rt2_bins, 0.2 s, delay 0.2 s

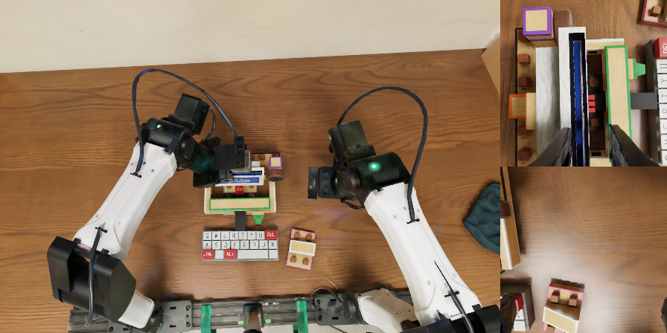R 264 -194 181, 20 4 -98, -9 -99 -6, 91. L 309 42 182, -1 -51 -86, -100 3 0, 26. Camera 48 -5 911, 35 0 -94, -4 -100 -1

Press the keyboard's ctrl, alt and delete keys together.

0 127 131 129 130 131 132 175 128 128 148 128 125 130 181
